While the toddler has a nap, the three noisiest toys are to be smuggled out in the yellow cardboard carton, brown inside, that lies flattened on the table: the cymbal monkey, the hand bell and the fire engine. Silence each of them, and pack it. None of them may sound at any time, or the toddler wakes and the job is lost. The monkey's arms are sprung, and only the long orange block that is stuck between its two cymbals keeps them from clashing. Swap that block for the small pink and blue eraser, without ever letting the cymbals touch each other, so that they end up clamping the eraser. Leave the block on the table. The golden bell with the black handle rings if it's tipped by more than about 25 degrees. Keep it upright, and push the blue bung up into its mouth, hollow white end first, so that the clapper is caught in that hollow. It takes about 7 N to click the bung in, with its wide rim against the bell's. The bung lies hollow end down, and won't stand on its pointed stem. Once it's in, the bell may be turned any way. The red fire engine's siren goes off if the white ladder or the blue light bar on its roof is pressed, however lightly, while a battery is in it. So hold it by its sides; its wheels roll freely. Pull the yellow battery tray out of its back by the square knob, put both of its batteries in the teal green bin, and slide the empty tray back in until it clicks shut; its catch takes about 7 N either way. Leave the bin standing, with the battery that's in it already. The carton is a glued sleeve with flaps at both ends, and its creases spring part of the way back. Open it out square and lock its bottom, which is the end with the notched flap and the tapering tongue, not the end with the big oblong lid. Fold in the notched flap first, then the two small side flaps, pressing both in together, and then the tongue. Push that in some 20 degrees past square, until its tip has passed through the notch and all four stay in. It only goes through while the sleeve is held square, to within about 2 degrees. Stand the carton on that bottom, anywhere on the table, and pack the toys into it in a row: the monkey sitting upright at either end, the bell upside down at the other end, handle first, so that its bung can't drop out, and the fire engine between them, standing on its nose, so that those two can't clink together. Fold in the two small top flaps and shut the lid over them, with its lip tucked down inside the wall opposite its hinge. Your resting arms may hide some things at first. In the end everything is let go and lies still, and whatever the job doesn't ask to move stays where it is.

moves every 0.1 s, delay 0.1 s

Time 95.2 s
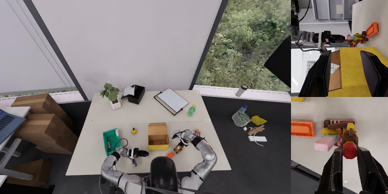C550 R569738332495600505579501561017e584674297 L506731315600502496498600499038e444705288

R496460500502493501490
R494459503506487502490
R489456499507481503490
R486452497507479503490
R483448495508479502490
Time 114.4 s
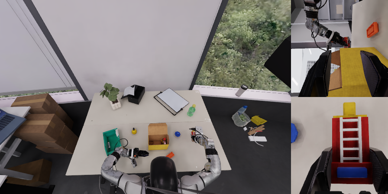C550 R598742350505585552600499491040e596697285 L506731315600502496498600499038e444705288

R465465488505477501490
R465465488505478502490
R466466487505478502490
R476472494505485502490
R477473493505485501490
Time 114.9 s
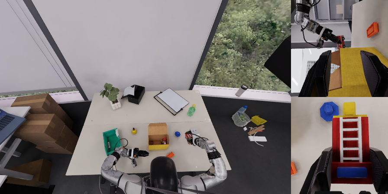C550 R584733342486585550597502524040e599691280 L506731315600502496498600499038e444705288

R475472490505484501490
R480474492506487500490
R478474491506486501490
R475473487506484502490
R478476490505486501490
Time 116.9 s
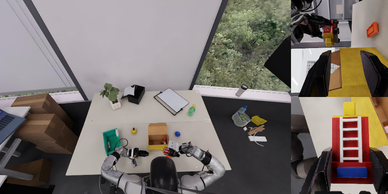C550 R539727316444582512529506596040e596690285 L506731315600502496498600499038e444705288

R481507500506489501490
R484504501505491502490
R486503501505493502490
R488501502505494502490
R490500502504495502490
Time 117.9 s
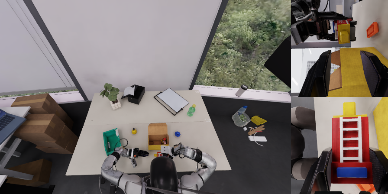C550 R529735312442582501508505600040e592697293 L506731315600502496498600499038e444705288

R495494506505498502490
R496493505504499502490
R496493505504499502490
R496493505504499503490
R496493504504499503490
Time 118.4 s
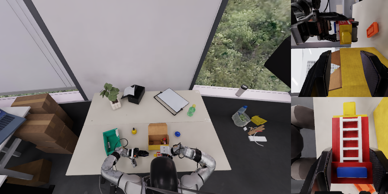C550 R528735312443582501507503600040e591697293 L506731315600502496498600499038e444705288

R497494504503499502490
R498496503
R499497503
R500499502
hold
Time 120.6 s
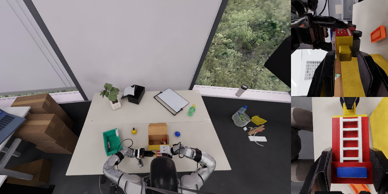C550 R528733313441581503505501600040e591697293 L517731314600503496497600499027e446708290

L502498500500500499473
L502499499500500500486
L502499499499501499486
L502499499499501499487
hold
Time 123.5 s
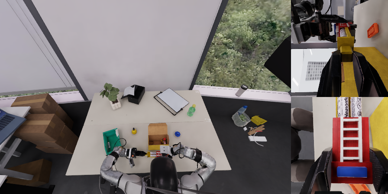C550 R527733313441580503505500600040e592697293 L502730314600501495499600498015e444704288

L486502501
L486502501
L489505501501498503490
L492505501501498503490
L494505501501498503490
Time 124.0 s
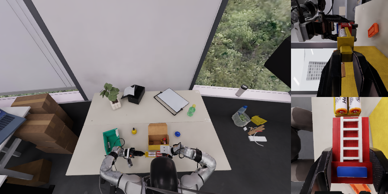C550 R528733313441581503506500600040e592697293 L499729314600499495501600498015e443704287

L494504502501499504490
L494504501501499504490
L494504501501499504490
L497503501
L498502501
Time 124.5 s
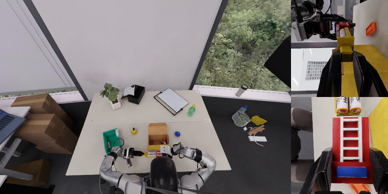C550 R528733313441581503506500600040e592697293 L498730314600501495499600498015e443703287

L498502501
hold
hold
hold
hold
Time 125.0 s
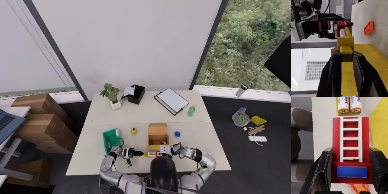C550 R528733313441581503506500600040e592697293 L497730315600503496497600499015e443703287

L499499500
L498498500
L493497500500499500490
L488496501500498500490
L477498506499491501490
L468500511498484503490
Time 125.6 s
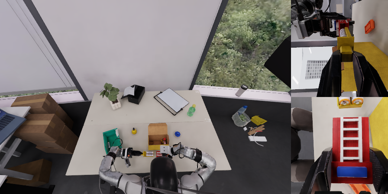C550 R528733313441581503506500600040e592697293 L494729315600502498498600499015e442702286

L474500511499486502490
L473496513499485501490
L469496513499483501490
L472497510499484502490
L471496511499484501490
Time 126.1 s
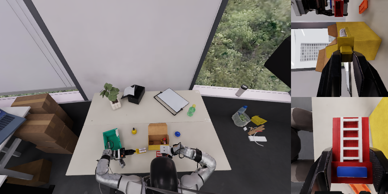C550 R528733313441581503506500600040e592697293 L481730319598509520492600495015e440698281

L466497512499482502490
L471498510499484502490
L469498509499483502490
L465498509499482502490
L469499508499484503490
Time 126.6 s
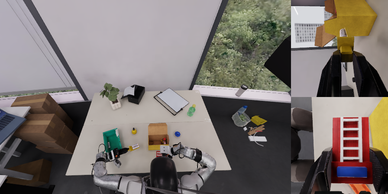C550 R528733313441581503506500600040e592697293 L470729323591512539491599491015e439695278

L467498506499483502490
L463499505498481503490
L467500504498484503490
L466499504498484503490
L461500502498482503490
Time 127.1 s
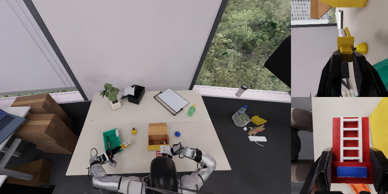C550 R528733313441581503506500600040e592697293 L455729327577517562489599487015e438693276

L465500501498483502490
L463499498498483502490
L462500496498482503490
L462501494498483503490
L468501492499486502490
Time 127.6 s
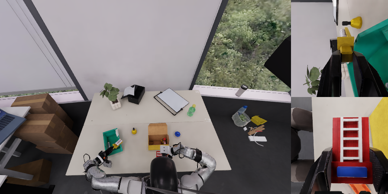C550 R528733313441581503506500600040e592697293 L441729327559521578490598482015e438693274

L474501491500489502490
L478503490499491501490
L482502491500492501490
L484502492499493501490
L486503492499494501490
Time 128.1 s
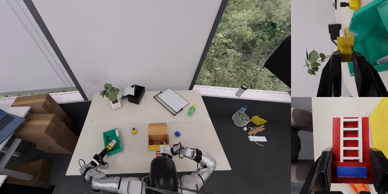C550 R528733313441581503506500600040e592697293 L432730324548521585491598481015e438694273

L489501496500496502490e499505495
L491503494499496501490
L491502495499497502490
L490499496500497502490
L490501495499497502490
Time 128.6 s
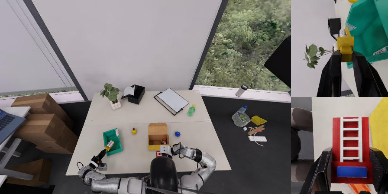C550 R528733313441581503506500600040e592697293 L428730323544520588492598481015e438695272

L493503495498497501490
L495503496498498501490
L496503497
L497501498
L497501498
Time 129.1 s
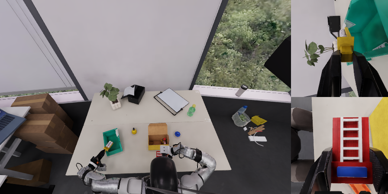C550 R528733313441581503506500600040e592697293 L427730322542521588492598481015e438696272

L497501497
L497500498
L497501498
L498500499
hold
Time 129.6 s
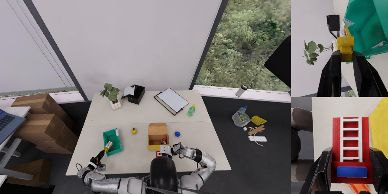C550 R528733313441581503506500600040e592697293 L426730322541521589492598480015e438696271

hold
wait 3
L502502504492500502490
L504502508485500505490
L505501511482499506490
L506502513482499505490
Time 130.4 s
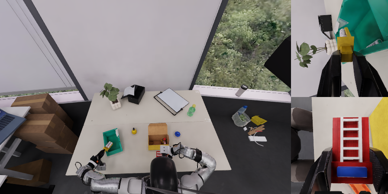C550 R528733313441581503506500600040e592697293 L426731323539535585486594468015e438692272

L507503513482499504490
L507501513482499505490
L506501513482499505490
L506501514482499505490
L507502515484498504490
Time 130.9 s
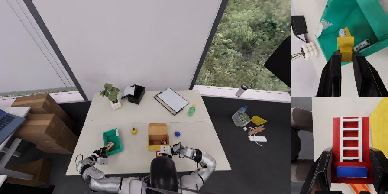C550 R528733313441581503506500600040e592697293 L428733327532563570476577441015e439685273

L506503514485497503490
L507504514486497502490
L506502514490497502490
L506502512491498501490
L504500509496499500490
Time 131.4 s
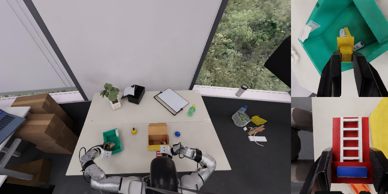C550 R528733313441581503506500600040e592697293 L430736331525581553473559423015e439686274

L504499510497499500490
L503500509495498501490
L506500512494498501490
L506499511495499500490
L505498509494483491490
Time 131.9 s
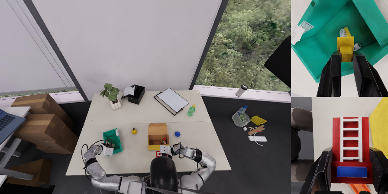C550 R528733313441581503506500600040e592697293 L431738333521587544473548417015e439687276

L503496507494466481490
L504496505492454474490
L506497506492451472490
L506497506492451472490
L505498504491451472490
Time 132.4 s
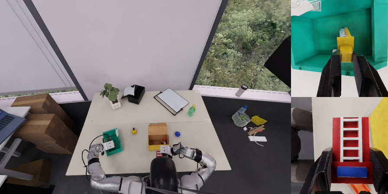C550 R528733313441581503506500600040e592697293 L431737334520588543533535413015e439684274

L505498503491451472490
L505496504492451472490
L505495505492452472490
L505495505491452472490
L506496505495469481490
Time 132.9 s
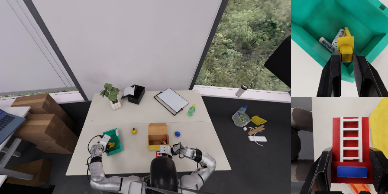C550 R528733313441581503506500600040e592697293 L430738334520588543592499460015e440683274

L505496503498486491490
L504496504501498497490
L504494505
L504494506503501499490
L504495506503501499490
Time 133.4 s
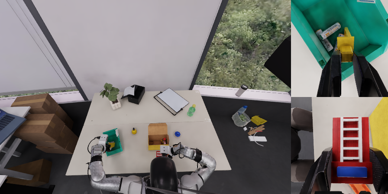C550 R528733313441581503506500600040e592697293 L431738333520588542597487481015e440684275

L504496505
L503497504
L502498502
hold
hold
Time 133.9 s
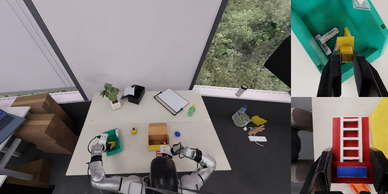C550 R528733313441581503506500600040e592697293 L432737335521587544597487479015e440683275

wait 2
L498495497504506502490
L497489493509511504490
L497485491512514506490
L500484493513515505490
L500485493513516504490
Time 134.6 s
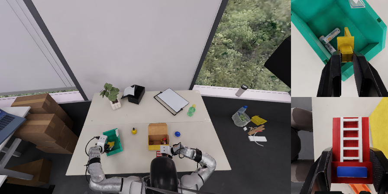C550 R528733313441581503506500600040e592697293 L430733332522583551594495467015e441678272

L498486491512515504490
L498491499515513504490
L499495507517511503490
L500497513519510503490
L500495513519510504490
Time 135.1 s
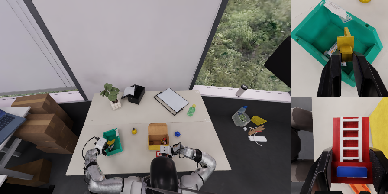C550 R528733313441581503506500600040e592697293 L431728333531571563585509448015e442676270

L502493512519510505490
L503491510519509505490
L507491508519510506490
L510491505519510506490
L516493502518511507490
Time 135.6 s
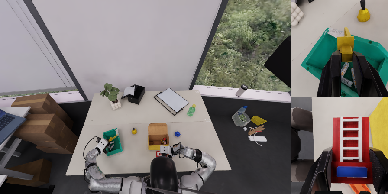C550 R528733313441581503506500600040e592697293 L435724339540551576575529441015e440681272

L520496499517512507490
L526499496516513507490
L530500494516514507490
L534501491515515508490
L536502489514515507490
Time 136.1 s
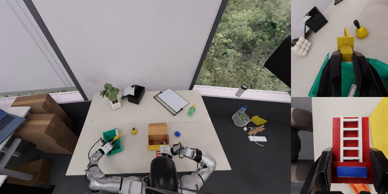C550 R528733313441581503506500600040e592697293 L445721339550533580560553440015e439684272

L537504487513516507490
L537505487512517506490
L536505487513518506490
L535505487513518507490
L533505486513518507490
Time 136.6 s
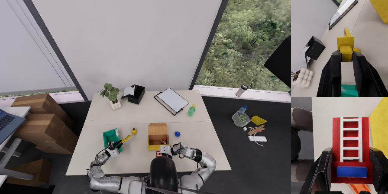C550 R528733313441581503506500600040e592697293 L460721334566520572542571443015e439687273

L531506485513518506490
L530506484513519505490
L528506484513518505490
L525507484513518505490
L524507485513518505490
